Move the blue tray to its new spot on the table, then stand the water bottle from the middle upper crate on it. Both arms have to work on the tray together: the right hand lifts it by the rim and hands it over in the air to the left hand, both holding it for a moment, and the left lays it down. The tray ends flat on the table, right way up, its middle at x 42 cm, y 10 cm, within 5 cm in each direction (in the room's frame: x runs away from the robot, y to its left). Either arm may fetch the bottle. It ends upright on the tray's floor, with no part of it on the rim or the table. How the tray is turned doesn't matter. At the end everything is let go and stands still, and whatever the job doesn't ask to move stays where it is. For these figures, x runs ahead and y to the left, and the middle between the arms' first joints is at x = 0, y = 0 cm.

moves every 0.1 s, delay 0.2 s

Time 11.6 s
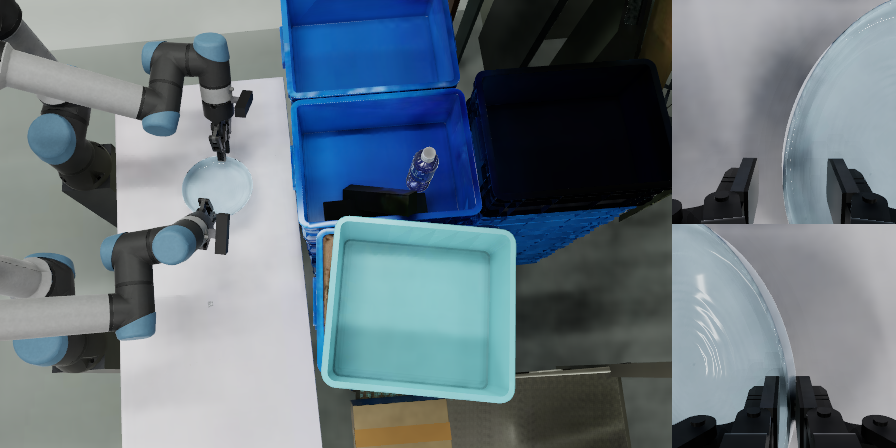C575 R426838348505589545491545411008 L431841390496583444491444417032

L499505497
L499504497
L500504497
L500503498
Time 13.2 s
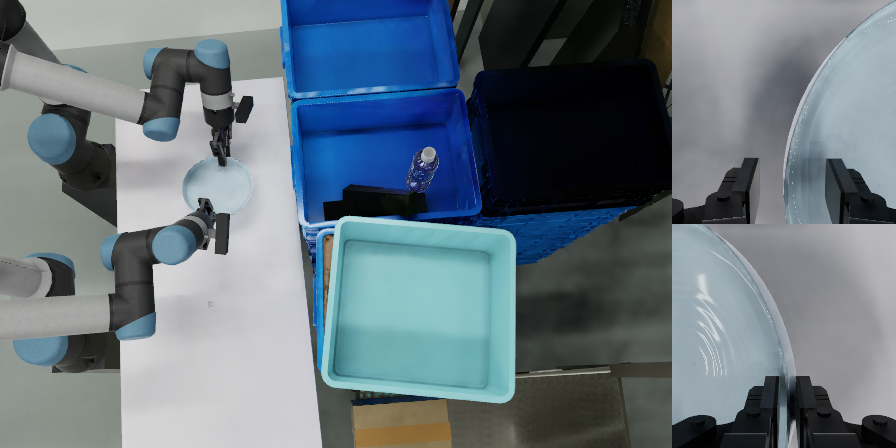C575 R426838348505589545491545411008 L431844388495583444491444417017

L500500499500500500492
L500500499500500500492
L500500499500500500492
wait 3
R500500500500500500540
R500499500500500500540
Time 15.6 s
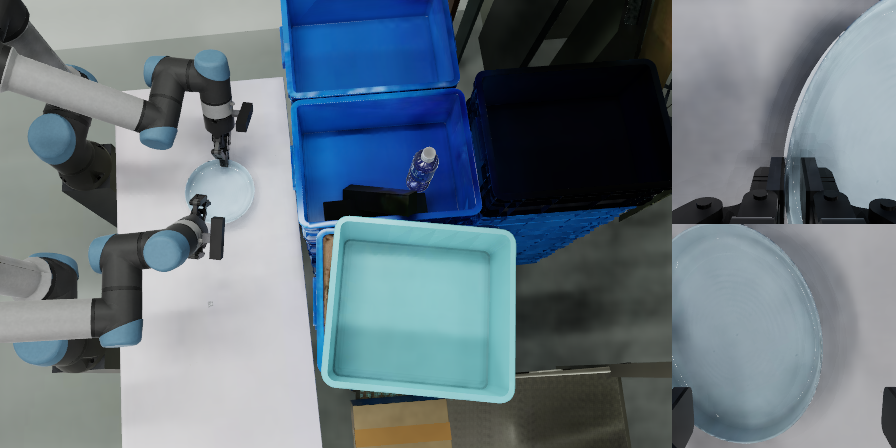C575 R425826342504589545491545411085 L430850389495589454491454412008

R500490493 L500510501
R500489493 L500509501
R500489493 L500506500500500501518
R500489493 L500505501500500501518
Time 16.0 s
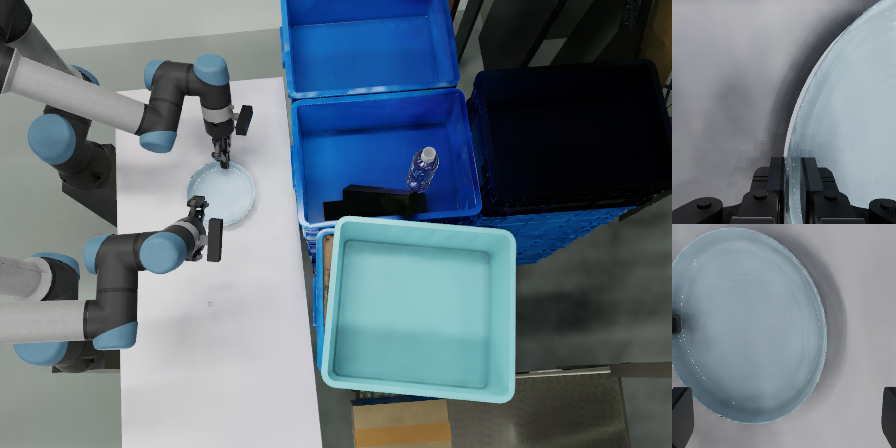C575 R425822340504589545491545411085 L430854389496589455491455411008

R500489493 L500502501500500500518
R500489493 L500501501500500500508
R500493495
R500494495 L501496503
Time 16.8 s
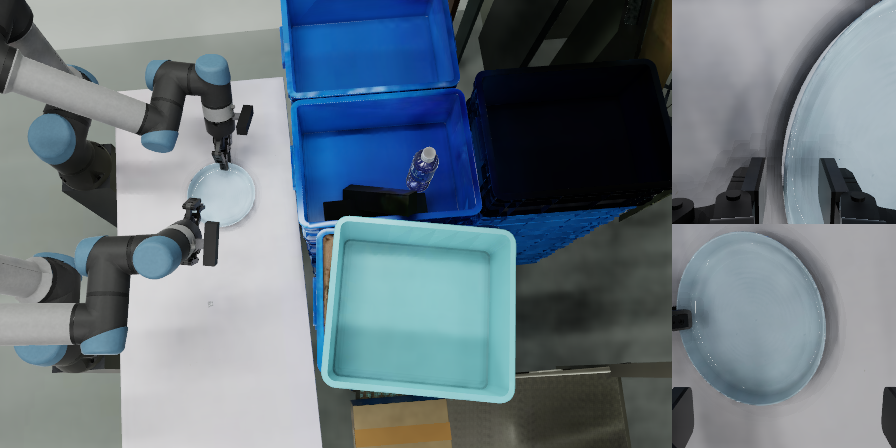C575 R425815337504589545491545411085 L430854390495589455491455411026

R500489493 L501486507500500499527
R500489493 L502486507500500499516
R500489493 L502485507
R500493495 L502490505
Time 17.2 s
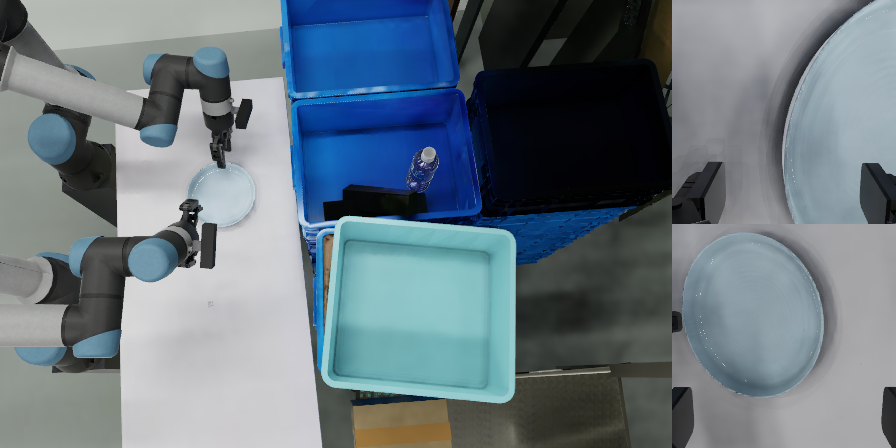C575 R424811334504589545491545411085 L430849392495589455491455411063

R500498497 L501494503
L501498501
L501498501
L501498501
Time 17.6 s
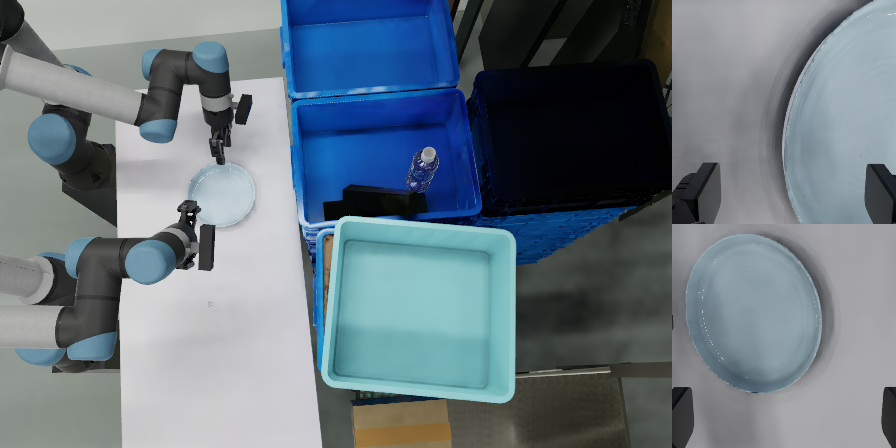C575 R424808333504589545491545411085 L430847393495589455491455411065

L501498501
L501498501
L501498501
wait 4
L511487500502500496500
L537454497506501487500
L564409492511500475500
L575374488512499467500
L547411491508499477500
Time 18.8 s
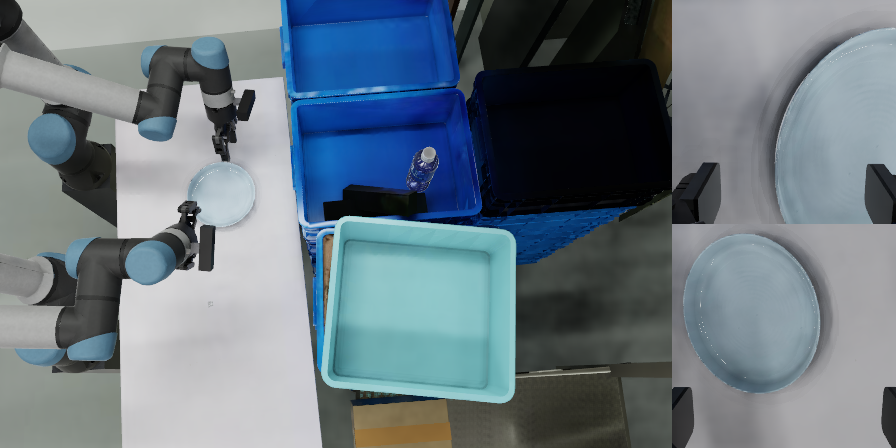C575 R424808333504589545491545411085 L442832393508592461484462409065

L534416492505498480500
L521439494503498486500
L518448494502498489500
L504487498
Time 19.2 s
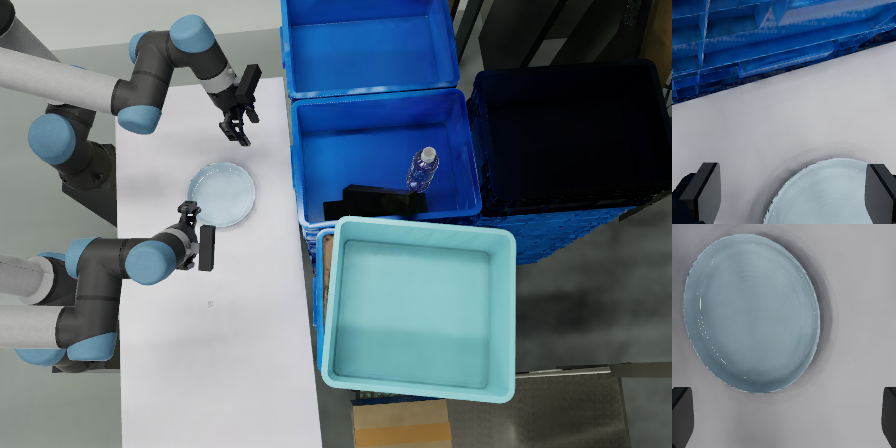C575 R424808333504589545491545411085 L456802390532590469478475406065

hold
hold
hold
hold
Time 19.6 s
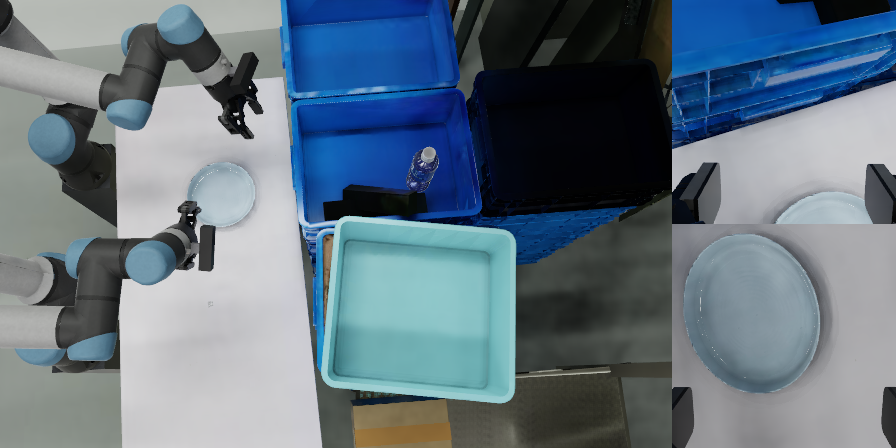C575 R424808333504589545491545411085 L459794389537588470478478405065

hold
L507499498500500499500
L526493496501500497500
L553487492502500494500
L579482489504500491500
L599483486505500489500
L612486484505500488500
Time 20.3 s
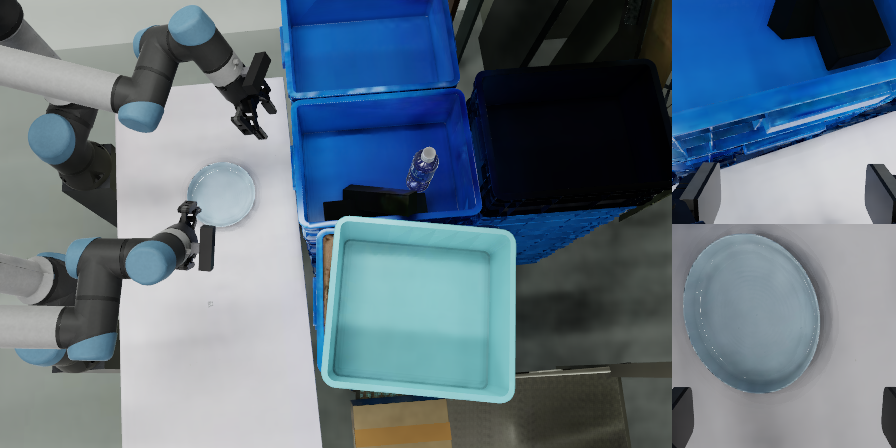C575 R424808333504589545491545411085 L471791387542586472477480405065

L618493482505500487500
L616500482505500487500
L609508482505499487500
L597514485504499488500
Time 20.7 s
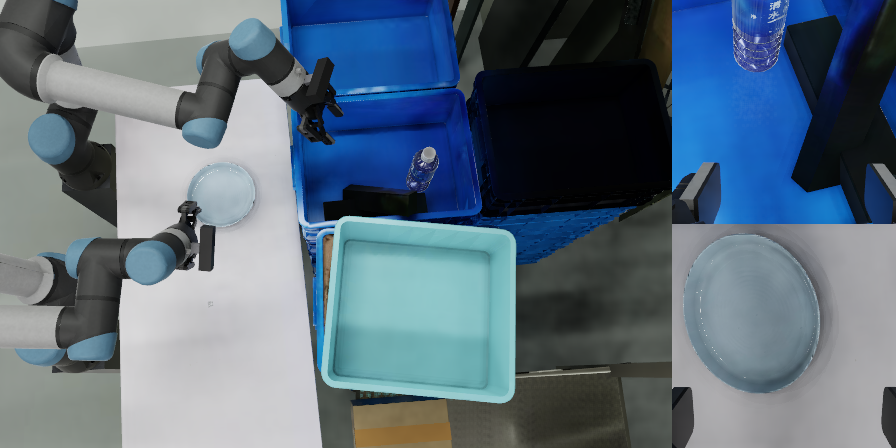C575 R424808333504589545491545411085 L516785381557579478475491404065

L580518487504499490500
L560518491503499493500
L536514494502499496500
L516509497
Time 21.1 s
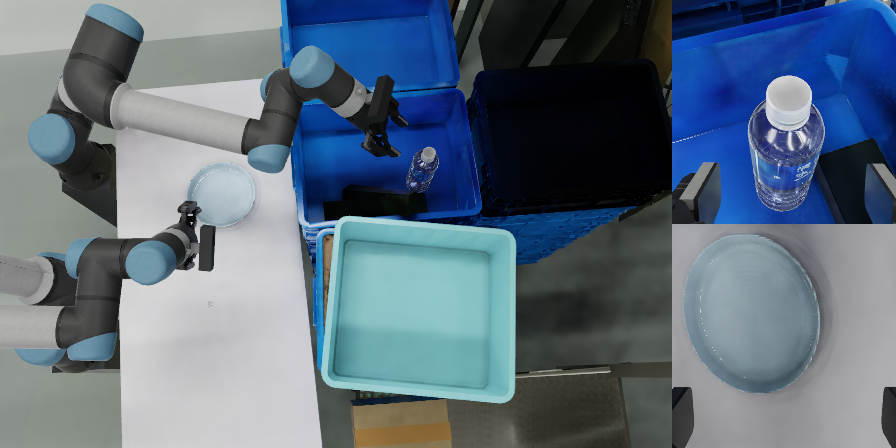C575 R424808333504589545491545411085 L544789377566572482475498403065

L505505499
L501504499
L501504500
L501504500
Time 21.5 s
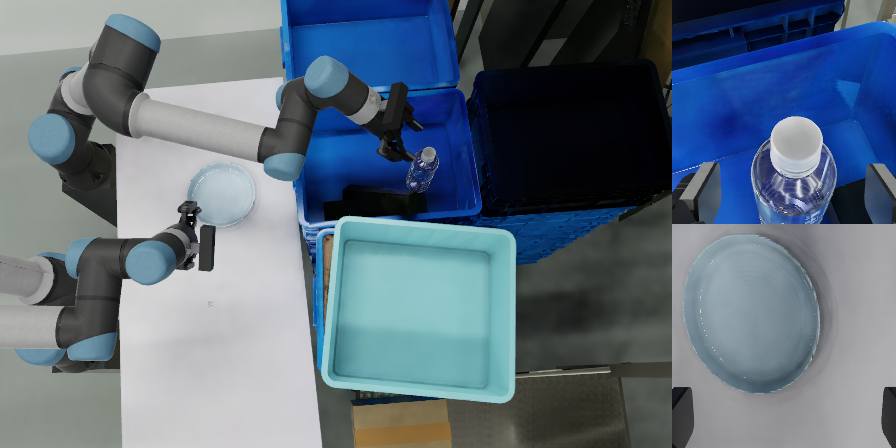C575 R424808333504589545491545411085 L550790376569571483476500403065

L501503500
L501504500
L501504500
L501504500
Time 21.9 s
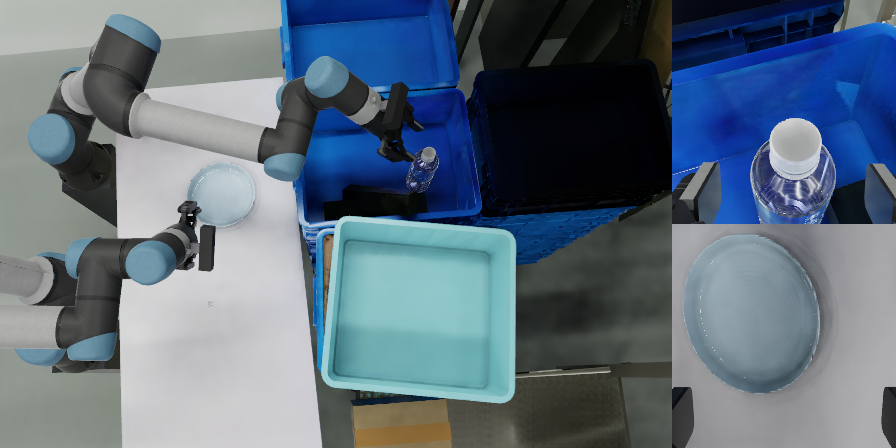C575 R424808333504589545491545411085 L550790375569571483476500403065

L501505500
L501505500
L501505500
L500506500
L500506500
L501505500
L501503500
L501503500
L500505501
L504507499501501500490
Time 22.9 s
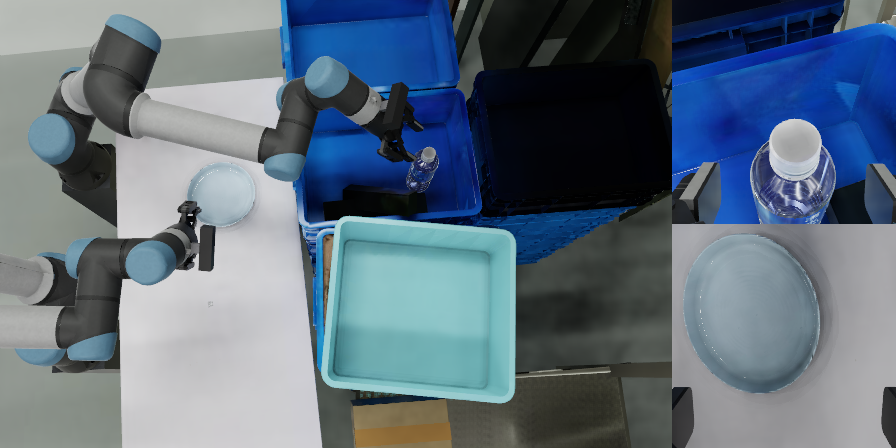C575 R424808333504589545491545411085 L550790375569571483476500403065

L508510498501501500490
L511511497500500500490
L511512497
L511512496
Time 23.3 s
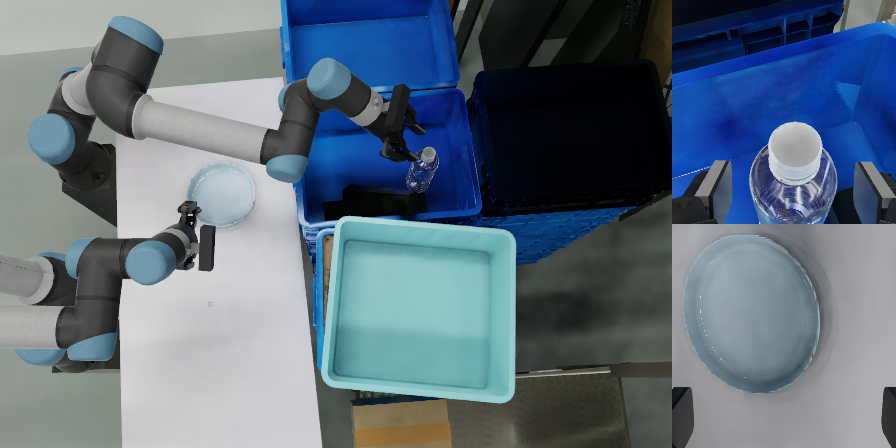C575 R424808333504589545491545411085 L552792375569571483475500403055

L511512496
L510512496
L510513497
L510514497
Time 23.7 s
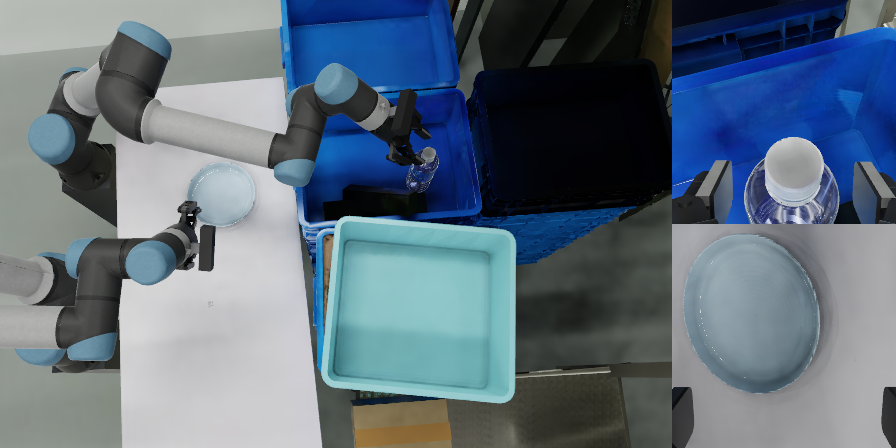C575 R424808333504589545491545411085 L555794374569570482476500403055

L510514498
L507511498
L506510499
L505510499
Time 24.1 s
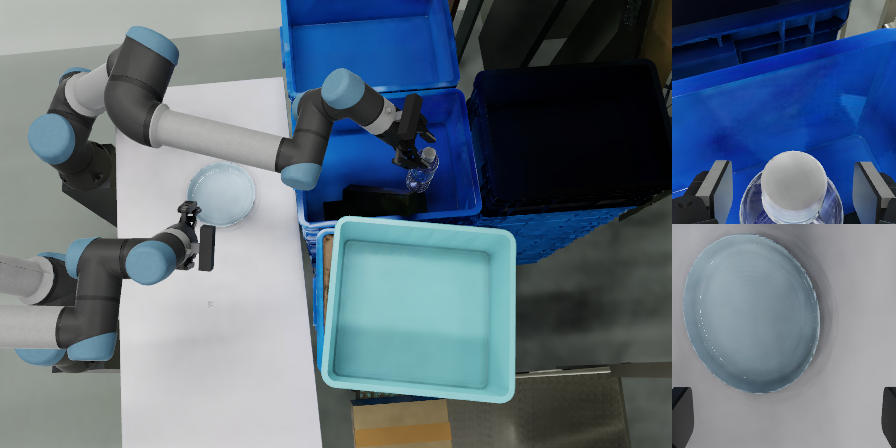C575 R424808333504589545491545411085 L559798373569570482476500403055

L505509499
L503507500
L502506500501500501460
L501506500501500501460
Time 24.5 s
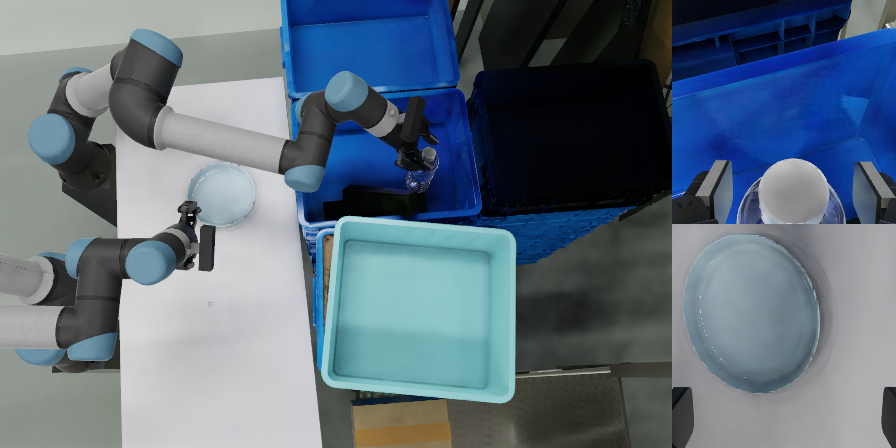C575 R424808333504589545491545411085 L560799372569570482475500403055

L501506500501500501460
L501506500500500500461
L501506500500500500471
L501506500500500501471
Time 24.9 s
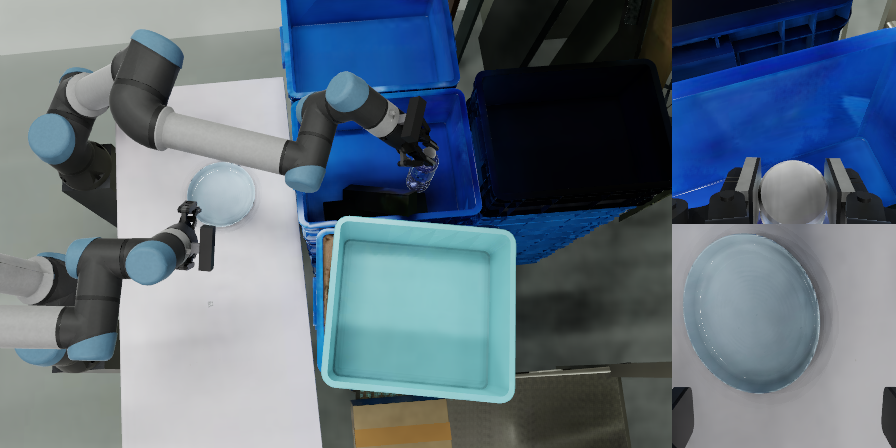C575 R424808333504589545491545411085 L560799372569571483476500403029

L500502501500500501471
L500498501
L500496503
L500493504
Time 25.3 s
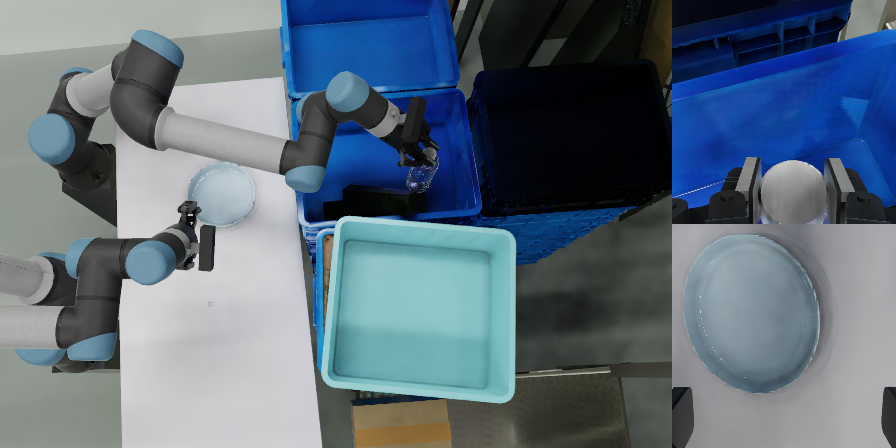C575 R424808333504589545491545411085 L560799372569570483475500403029

L500493506
L500492507
L500492507
L500492507
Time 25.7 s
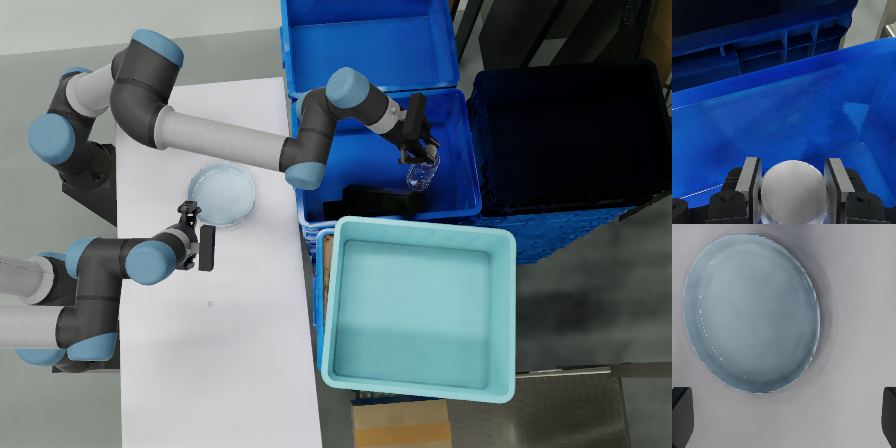C575 R424808333504589545491545411085 L560796374569571483476500403029

L500494505
L500498504
L500500502
hold
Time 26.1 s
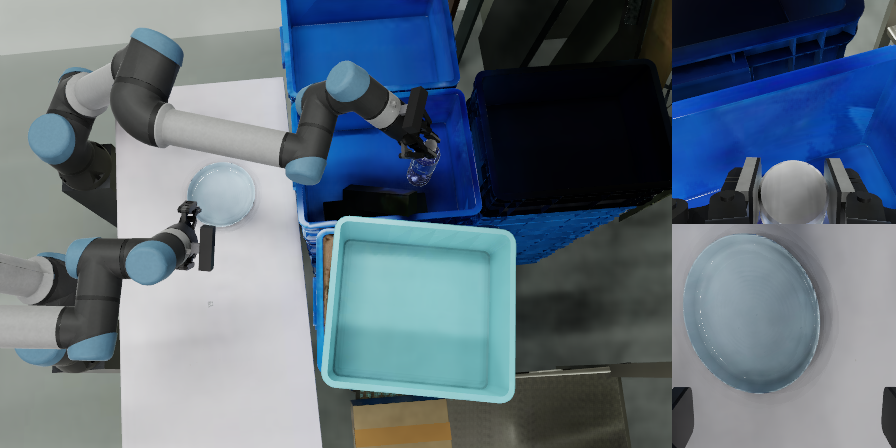C575 R424808333504589545491545411085 L560794375569571483476500403029

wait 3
L496495500
L486483498500501500490
L470465495500502500490
L452449492
L435437492500503500490
L421432493500503500490
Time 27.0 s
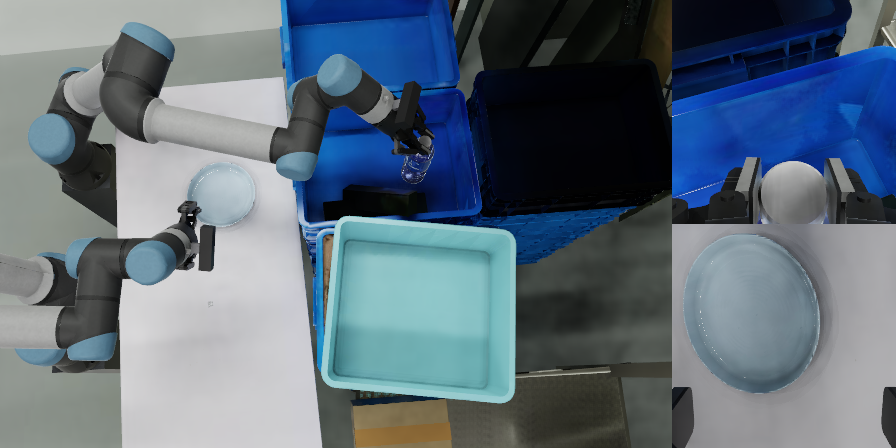C575 R424808333504589545491545411085 L554786374568571482474500403029

L410432496500504500490
L401437499500504500490
L396445503500504500490
L396455506500504500490
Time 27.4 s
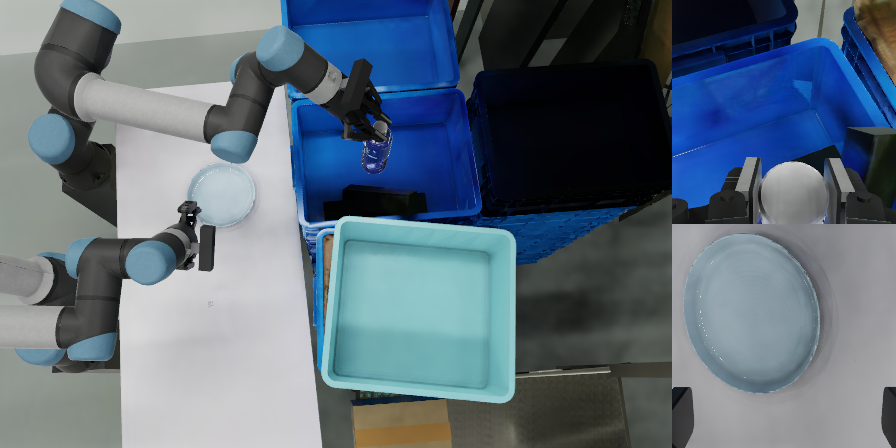C575 R424808333504589545491545411085 L521760373567571479470500405029

L401467508500503500490
L410477510500503500490
L424486510
L442493509500502500490
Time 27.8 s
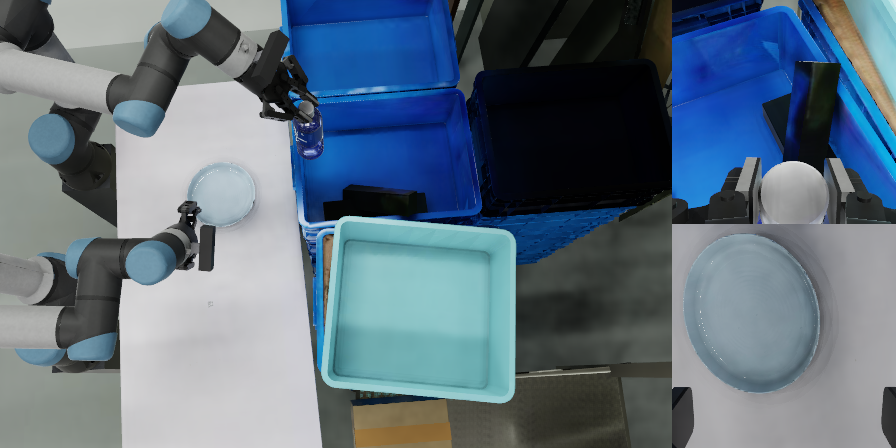C575 R424808333504589545491545411085 L489747375567571476466500406029

L464498505
L484500502
L496501500
hold
